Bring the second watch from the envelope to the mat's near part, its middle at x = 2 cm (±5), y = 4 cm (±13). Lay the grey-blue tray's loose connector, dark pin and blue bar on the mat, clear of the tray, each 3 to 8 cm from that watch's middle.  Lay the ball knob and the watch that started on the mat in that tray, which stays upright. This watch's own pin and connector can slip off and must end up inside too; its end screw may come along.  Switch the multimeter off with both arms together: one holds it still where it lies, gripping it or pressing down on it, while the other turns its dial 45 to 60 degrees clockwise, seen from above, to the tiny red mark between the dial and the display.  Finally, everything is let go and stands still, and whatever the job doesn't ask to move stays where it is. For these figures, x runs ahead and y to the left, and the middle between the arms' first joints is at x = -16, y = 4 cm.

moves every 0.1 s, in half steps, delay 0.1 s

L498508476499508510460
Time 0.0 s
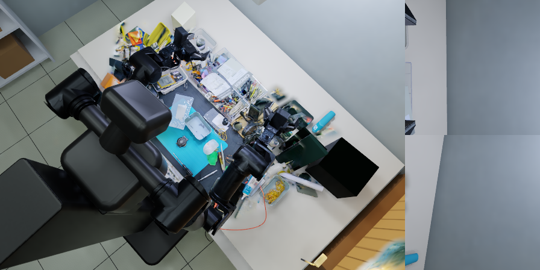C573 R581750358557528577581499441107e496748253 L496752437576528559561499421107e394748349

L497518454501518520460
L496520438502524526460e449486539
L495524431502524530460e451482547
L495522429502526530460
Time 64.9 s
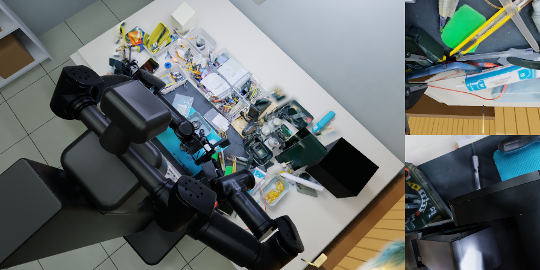C573 R511802273500600500592500539006e544699224 L517798284553547430528412463030e427735368

R502502500500534500500 L494514504
R502502500500542500500 L494514504
R502502500500548500500 L494514504
R500502500500548500500 L494514504
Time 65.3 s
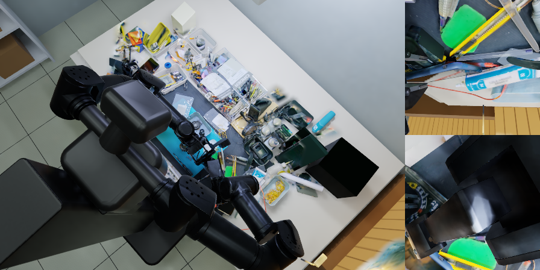C573 R511802273500600500599500514006e543698222 L517798284553547430528412463030e427735368

R500502500500546500500 L494514504
R502502500500544500500 L494514504
R502502500500540500500 L494514504
R500502500500536500500 L494514504
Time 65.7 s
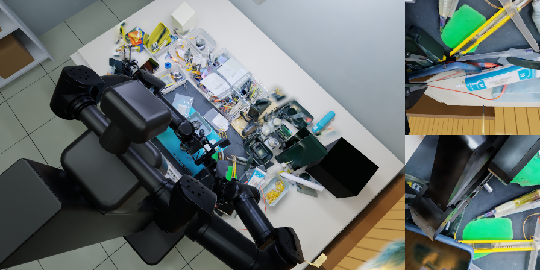C573 R511802273500600500598500481006e542697219 L517798284553547430528412463030e427735368

R502502500500532500500 L494514504
R502502500500530500500 L494514504
R502502500500524500500 L494514504
R502502500500520500500 L494514504
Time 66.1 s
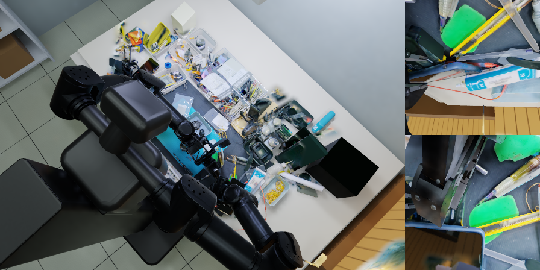C573 R511802273500600500591500460007e541695217 L517798284553547430528412463030e427735368

R502502500500516500500 L494514504
R502502500500512500500 L494514504
R502502500500506498500 L494514504
L494514504
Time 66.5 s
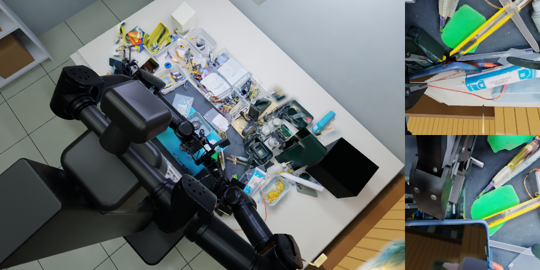C573 R511802273499600500587500451007e540695216 L517798284553547430528412463030e427735368

L494514504
L494514504
L494514504
L494514504
L494514504
L494514504
L494514504
L494514504
L494514504
L494514504
L494514506
R502500500502500500505 L494514506
R502496500502500500505 L494514504
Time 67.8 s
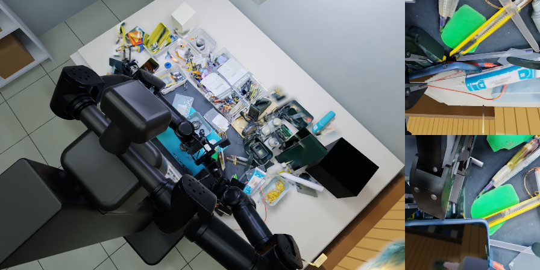C573 R511802273500600500587500450007e540695216 L517798284553547430528412463030e427735368

R502490500 L494510504
R500484500 L494508506
R502476502500486500500 L489486509
R502470502500470500500 L485462515
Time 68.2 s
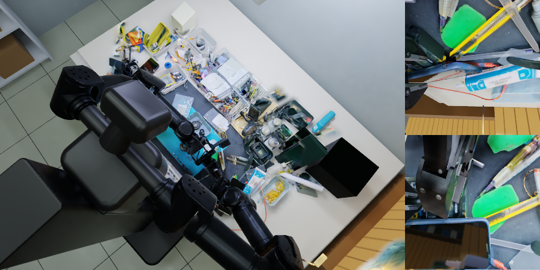C573 R510800272499600500588501452010e540693215 L517798284553548430529412462030e426735369

R505470508502468498500 L486450523
R505476508502474498500 L488456527
R506480506502480498500 L486468527e468498522
R504488506502488498500 L493482518e479502511
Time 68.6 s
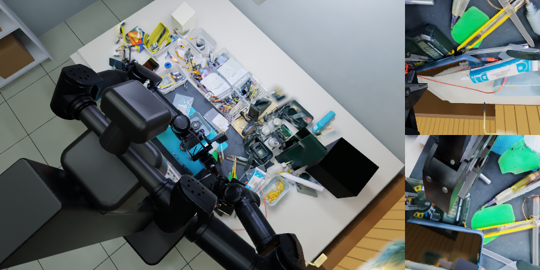C573 R510795272499600499596500471010e541692216 L513791288553549430530413461030e422733375

R504490504502490500500 L493484512
R502488504500490500500 L491484511
R504488504500490498500 L491484515
R502490506502490500500 L495486514
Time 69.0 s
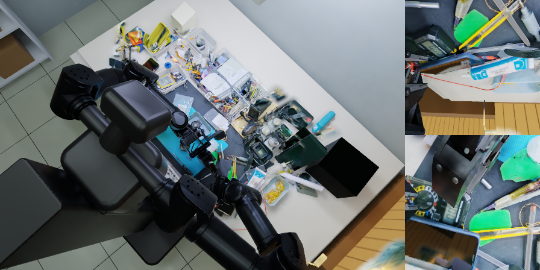C573 R511793272500600499598500478010e542691216 L511788290553549430530413461030e419733377

R502492504502492500500 L495488514
R504492504500492498500 L495488512
R502492502500492498500 L495488514
R502492506502494500500 L495488510
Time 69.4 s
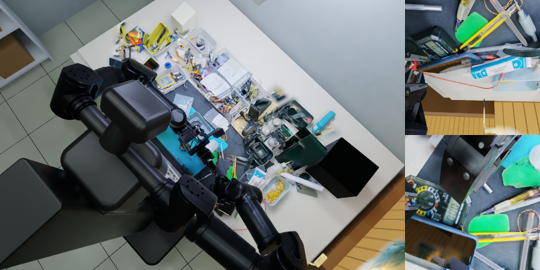C573 R511792272500600499599500484010e542691216 L510785292553549430530413461030e417732379

R502494504 L497492508
R504496504 L500496504
L502498504
L502498504
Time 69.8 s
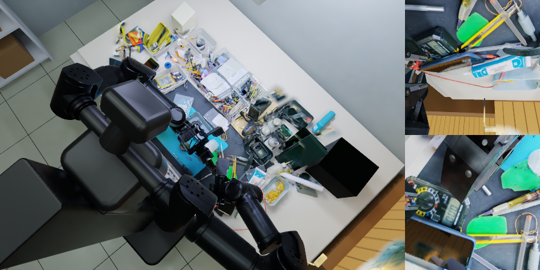C573 R511792272500600500599500486010e542691216 L509784293553549430530413461030e416732380

L502498504
hold
hold
hold
hold
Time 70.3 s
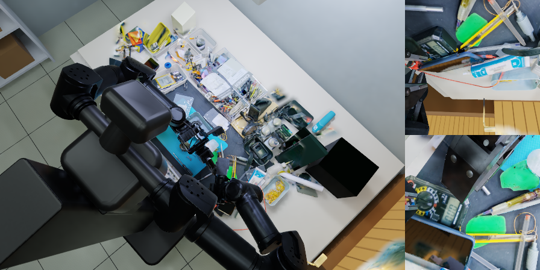C573 R511791273500600500599500486010e542691216 L510784293553549430530413461030e416732380

hold
hold
hold
hold
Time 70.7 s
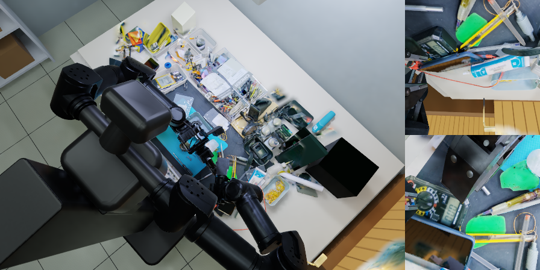C573 R511791273500600500599500486010e542691216 L510784293553549430530413462030e416732380

hold
hold
hold
hold
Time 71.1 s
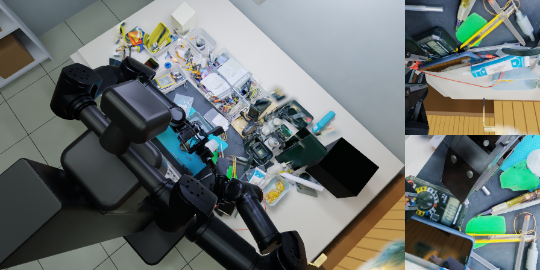C573 R511791273500600500599500486010e542691216 L510784293553549430530413462030e416732380

hold
hold
hold
hold
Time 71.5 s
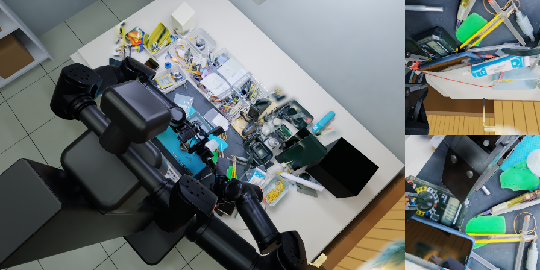C573 R511791273500600500599500486010e542691216 L510784293553549430530413462030e416732380

done
